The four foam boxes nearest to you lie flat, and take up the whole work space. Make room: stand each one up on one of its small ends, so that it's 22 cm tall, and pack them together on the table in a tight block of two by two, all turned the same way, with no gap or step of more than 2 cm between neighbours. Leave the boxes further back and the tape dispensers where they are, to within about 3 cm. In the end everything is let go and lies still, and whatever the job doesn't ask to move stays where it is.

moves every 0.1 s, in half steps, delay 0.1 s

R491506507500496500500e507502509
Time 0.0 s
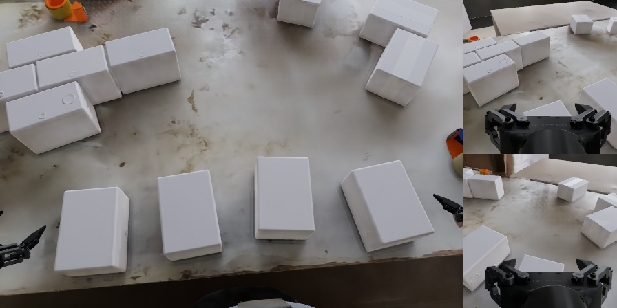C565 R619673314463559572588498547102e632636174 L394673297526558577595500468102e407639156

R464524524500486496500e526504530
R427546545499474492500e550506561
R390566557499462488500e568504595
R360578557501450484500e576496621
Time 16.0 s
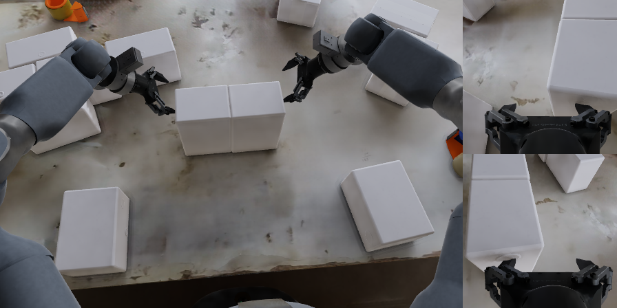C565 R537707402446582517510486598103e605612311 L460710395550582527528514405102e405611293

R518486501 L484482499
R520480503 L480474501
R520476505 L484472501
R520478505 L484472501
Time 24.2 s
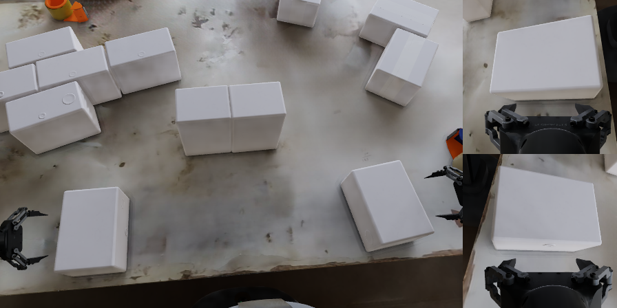C565 R636724320458589516480473594103e655626225 L382724297539588527508527404102e376625195

R492530495 L508532497
R496520496 L506522496
R492518495 L510520497
R488520497 L514524499
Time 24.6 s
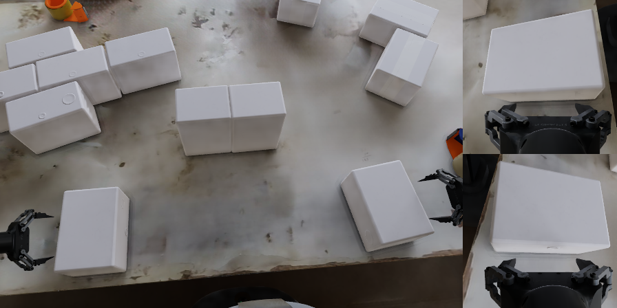C565 R635729320458589516480474594103e655625227 L383729297539588527507526404102e375624197

R484526493 L518530495e498508506
R486520495 L516522495e500508504
R482514495 L522512499
R476508494 L526508502500502498500
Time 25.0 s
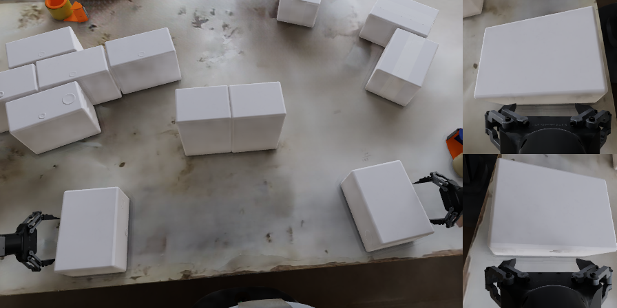C565 R632733320458589516480474594103e655624228 L386733297539588527507526404102e375625198

R478506495 L524508500
R476504494 L526506500
R470502494 L532504498
R464500494498500504500 L538502498
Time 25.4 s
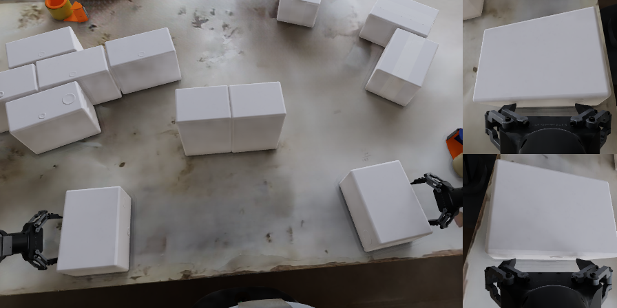C565 R628734319459590516480474594103e655624228 L389734298539588527507526404102e375625198

R466500496 L536502498498500496500
R466502496 L536502498
R464500496 L534504498
R464500496500498504500 L538502498
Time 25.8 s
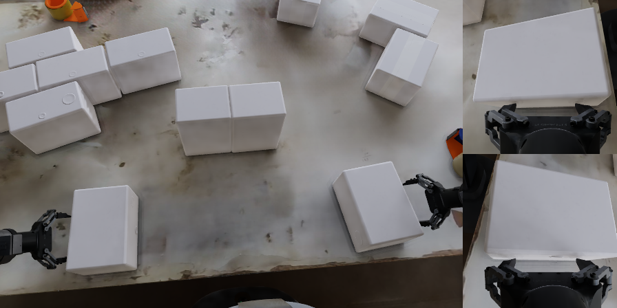C565 R621734318458589516481474595103e655624228 L396734298540588527508526404102e375625198

R476500496 L526502496
R478500497 L526502496
R472500496 L528504498500502498500
R464500496500500502500 L536504498
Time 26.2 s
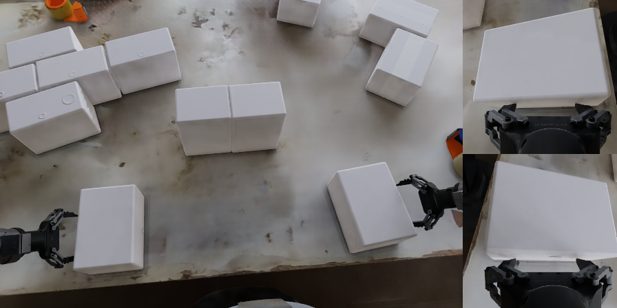C565 R618734318457589516482474595103e655624228 L400734299540587527507526404102e375625198

R464500494 L536504496
R464500494500500504500 L538502496498502498500
R464502496 L538502498
R466502496 L536502498498502496500
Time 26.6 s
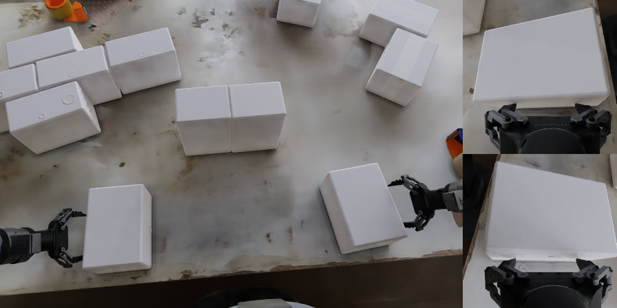C565 R611734318455588516483474595103e655624228 L406734299541587527507526404102e375625198

R464500494498500502500 L538502498
R464500494 L536502498
R464500496500500504500 L538502498
R464500496 L538502496
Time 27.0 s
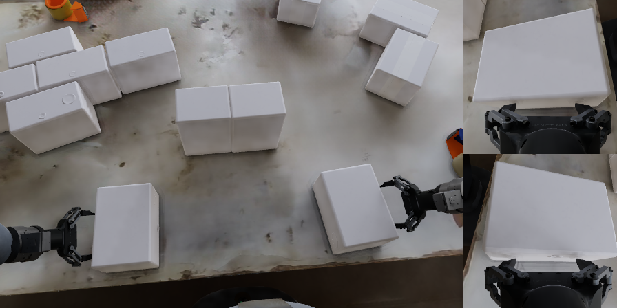C565 R606734317455588516484474595103e655624229 L411734300542587527507526404102e375625199

R466500494 L538502496500502496500
R464500494 L538502496
R464500494500500504500 L536502496
R476500494 L526502496
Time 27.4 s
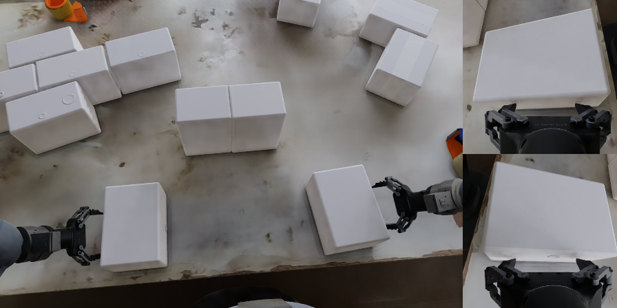C565 R599734317454587517485473595103e655624230 L417734300543586527507527404102e374624200

R478500495 L528502496
R472500496 L530502498
R462500496 L538500498498502496500
R462500494498498504500 L538502496
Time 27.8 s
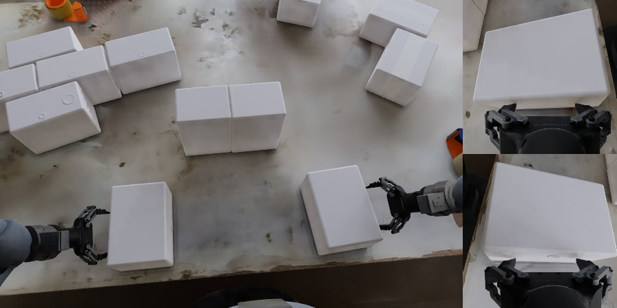C565 R595734316453587517485473595103e655623231 L422734300544586527507527404102e374624202

R464500494 L536502496
R466502494 L538502496
R464500494500500502500 L538502496
R476500494 L526502496
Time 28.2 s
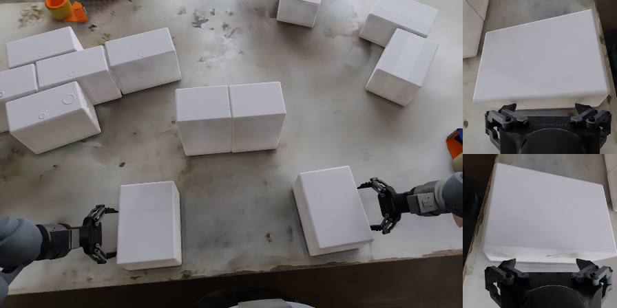C565 R589734316452586517486474595103e655623233 L427734301544586527507527404102e373624204

R476500494 L526500496498500496500
R472500494498500502500 L530502496
R464500494 L536502496
R466500494500500504500 L536502496
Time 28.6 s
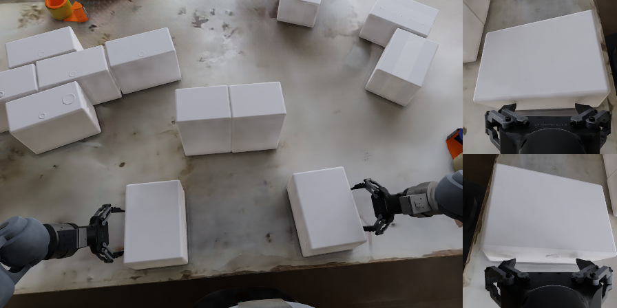C565 R584734316452586516486474596103e655622235 L432734302545585527508526404102e373623206

R464500494 L536502496498502498500
R464500492 L536502496
R464500494 L536500494500502496500
R476500494 L526500494
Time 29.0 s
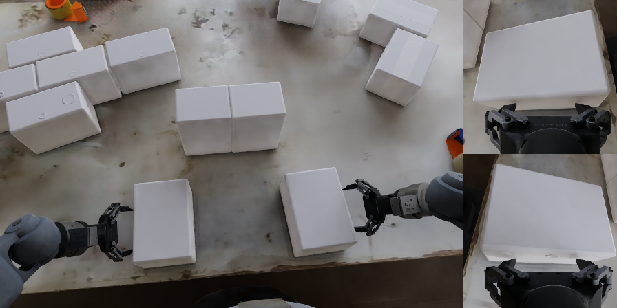C565 R579734315451585517487473596103e655621238 L437734302546585527508527404102e372623209

R478500495498500504500 L526502494
R472502494 L530502496
R466502494 L536502494
R464500492 L536502494
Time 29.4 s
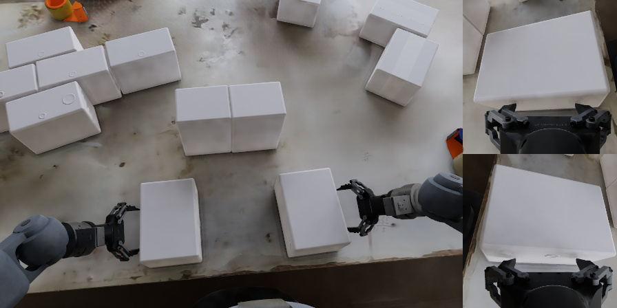C565 R574734315450585517488474596103e655621241 L441734303546584528508527404102e372623211

R464500492500500502500 L538502494498502496500
R464500492 L536500494
R464500492498498504500 L534502494
R476500492 L524502494
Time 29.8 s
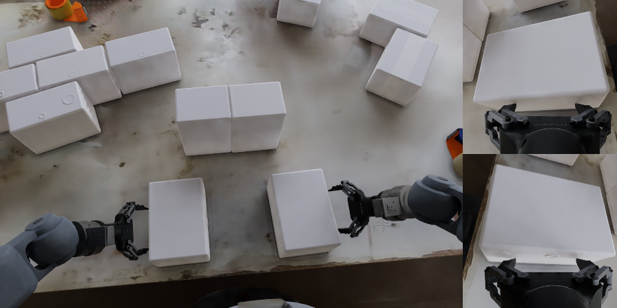C565 R568734314449584517489474596103e655620245 L447734303547584528508527404102e371622216

R478500495 L524502494
R472500494500500502500 L528502496
R466500492 L536500494
R466500492 L537500492498502496500
